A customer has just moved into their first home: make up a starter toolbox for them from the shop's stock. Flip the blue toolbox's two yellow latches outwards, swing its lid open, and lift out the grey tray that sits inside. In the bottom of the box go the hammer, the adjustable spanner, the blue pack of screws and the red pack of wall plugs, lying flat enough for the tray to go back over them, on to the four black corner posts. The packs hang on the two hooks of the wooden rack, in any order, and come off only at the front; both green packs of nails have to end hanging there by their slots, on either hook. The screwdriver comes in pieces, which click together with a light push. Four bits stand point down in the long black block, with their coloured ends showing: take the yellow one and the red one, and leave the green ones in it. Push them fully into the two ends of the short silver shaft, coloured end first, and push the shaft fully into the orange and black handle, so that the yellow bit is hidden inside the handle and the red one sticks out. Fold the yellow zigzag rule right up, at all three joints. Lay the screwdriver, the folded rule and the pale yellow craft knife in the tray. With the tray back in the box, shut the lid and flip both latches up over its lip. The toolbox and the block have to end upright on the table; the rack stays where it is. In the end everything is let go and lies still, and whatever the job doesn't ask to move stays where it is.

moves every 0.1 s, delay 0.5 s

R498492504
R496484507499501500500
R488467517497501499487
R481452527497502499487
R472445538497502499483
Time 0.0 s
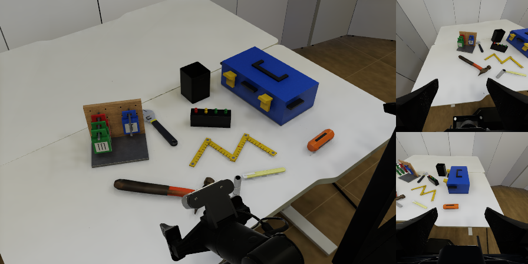C544 R621652435446550568578498563100 L496651350450555567583507556100

R467446544497502499489
R460453549497502499485
R456460551498502499490
R451469552498502498486
R448475553498502498491
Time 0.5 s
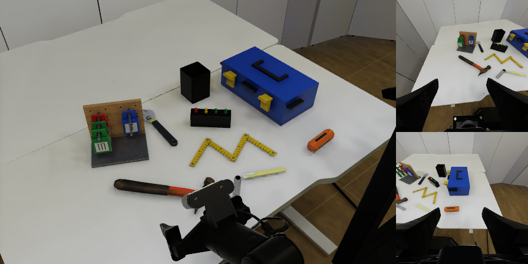C544 R616640441448556565579501562082 L496651350450555567583507556100

R445483553499501498487
R443489553499500499491
R441498551499500499487
R440503549499500499492
R440510547499500499488
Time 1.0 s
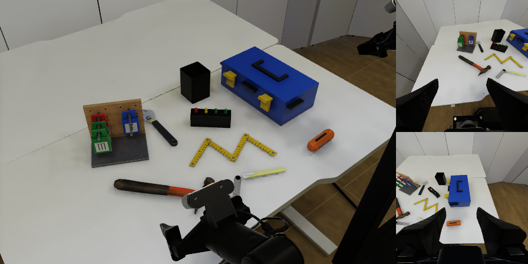C544 R598626461452562562580502560059 L496651350450555567583507556100

R440516546500500498492
R441521543500499499489
R441526540500499499492
R442531537500499499489
R443535535500499499493
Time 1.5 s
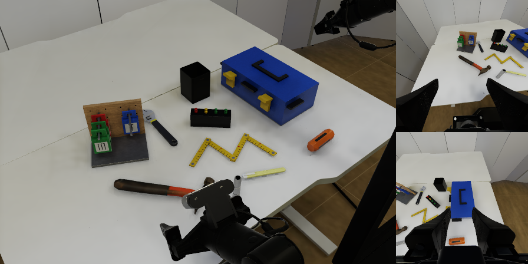C544 R577627480455567559580502560041 L496651350450555567583507556100

R445539531500499499490
R446543529500499499493
R449547526500499499491
R450549523500498499494
R455550519501498499494
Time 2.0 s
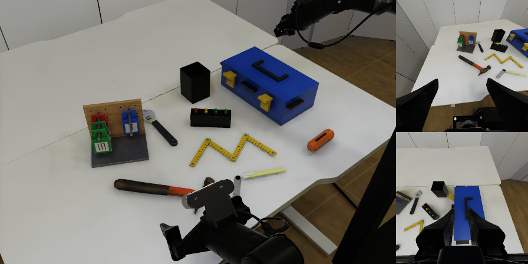C544 R551642497457571555580501560022 L496651350450555567583507556100

R458550516501498499500
R467540512501498500494
R474529509
R484513506
R491501505
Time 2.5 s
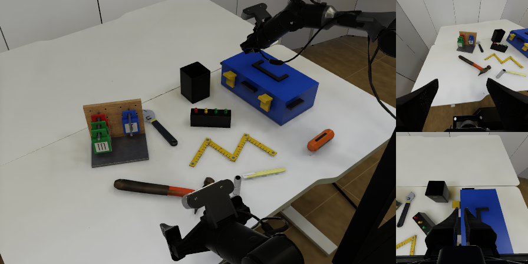C544 R531665507459575552579501561007 L496651350450555567583507556100

R495495504
R496494503
R496495503
R496495503
R497496502
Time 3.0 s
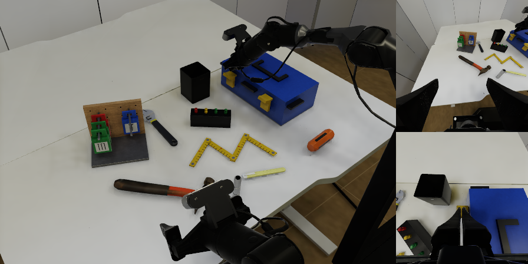C544 R523679509460576551578500562000 L496651350450555567583507556100

R498498501
hold
hold
hold
hold
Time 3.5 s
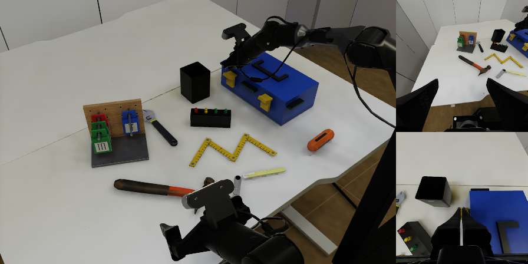C544 R522677510458575552578500563000 L496651350450555567583507556100

R499508500
R498515499
R497524499
R499531498
R500526498
R502518499
R500511497
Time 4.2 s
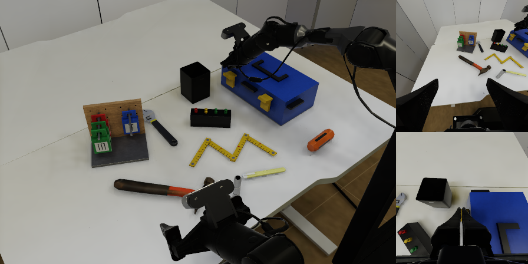C544 R521678510457574553578500563000 L496651350450555567583507556100

R499512495
R496515492
R492518488
R492519488
R493519490
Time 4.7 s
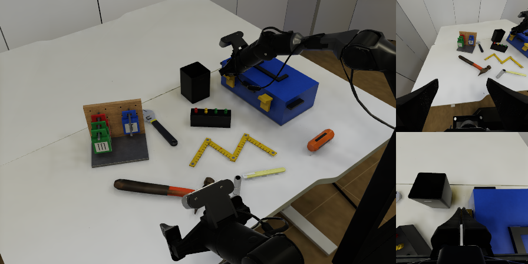C544 R520684510457573553578500563000 L496651350450555567583507556100

R498515494
R501512496
R502501497
R501493496
R506479492498500497500
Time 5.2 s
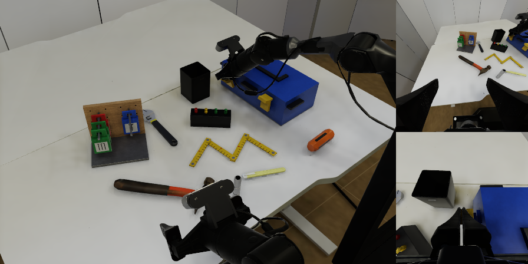C544 R517687507456573553577500563000 L496651350450555567583507556100

R511467489497500497500
R529469476493500494500
R543475464489501491500
R555488453486501488500
R559498447485500487500
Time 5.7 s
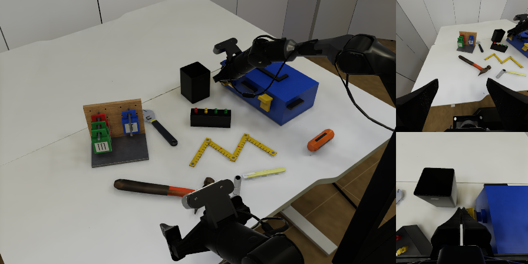C544 R516687506458574553578499563000 L496651350450555567583507556100

R558504447485500488500
R556506449486500489500
R541517463490500492500
R526527476493500495500
R513529487496499497500
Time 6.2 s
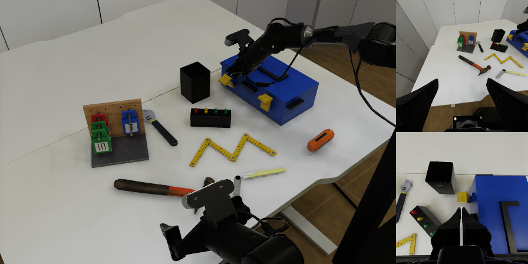C544 R531677493466583543578499563000 L496651350450555567583507556100

R506525493
R502516496
R502512497
R502513494
R500514492498501498500
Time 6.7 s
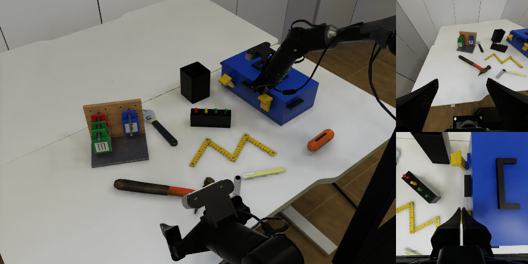C544 R545682480475591533578499563000 L496651350450555567583507556100

R497517489498501498500
R495519488498501497500
R496519488498500497500
R498517490498500497500
R502514494498500497500
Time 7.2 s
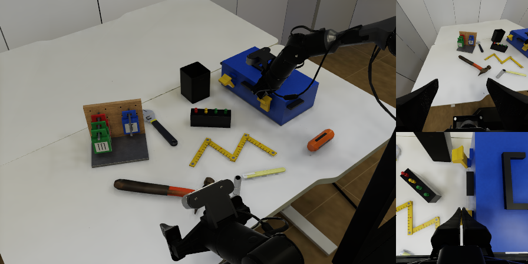C544 R544685479472590533577500563000 L496651350450555567583507556100

R504511496498501497500
R506509497498501497500
R506508497498501497500
R506508498498500497500
R506509498498500497500
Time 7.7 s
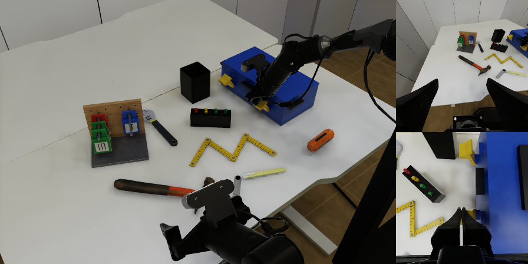C544 R540689476472590533577501564000 L496651350450555567583507556100

R506508498498500497500
R505507497498501497500
R505506498
R505504499
R504503499
R504502500
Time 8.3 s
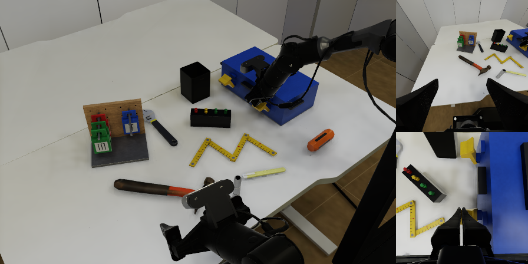C544 R540689476472590533577501564000 L496651350450555567583507556100

R504502500
R504502500
R502494499
R500485497
R503471501502495500514
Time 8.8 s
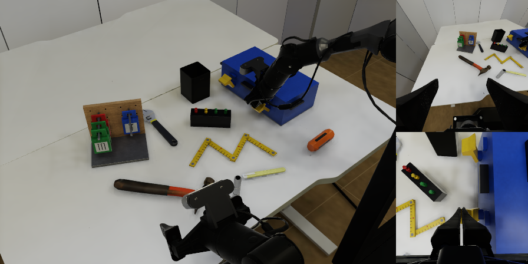C544 R540690475472591532577501564000 L496651350450555567583507556100

R503457505505490502506
R507456517514475505510
R513461528523462507506
R518466534533455507517
R522467536540454506512
R529465536546459502517
R537464537550464499511
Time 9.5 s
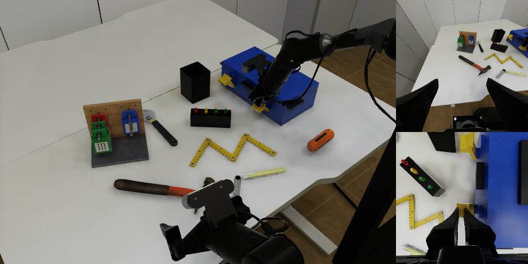C544 R544686475476592530574497568008 L496651350450555567583507556100

R542464530553468495516
R540463520555468493511
R532465499555466492517
R526467483553466494512
R515472459547464499516
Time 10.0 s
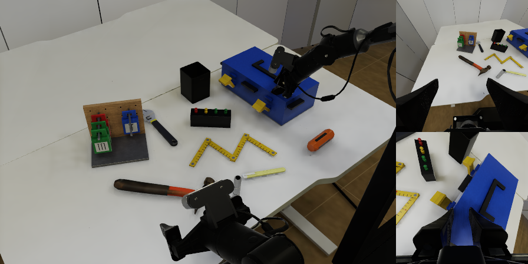C544 R561680486455577545522461589035 L496651350450555567583507556100

R506477442542461501511
R496490445531467505509
R491500456522475507500
R489505476514485508500
R491506491510493507500
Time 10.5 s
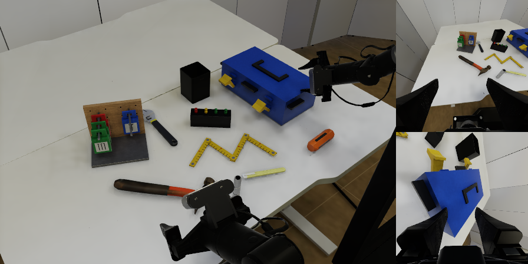C544 R580677483439551560479416550061 L496651350450555567583507556100

R492497500508496507500
R494489504507499507500
R495485504506499507500
R495484503505500506500
R495484503505500506500
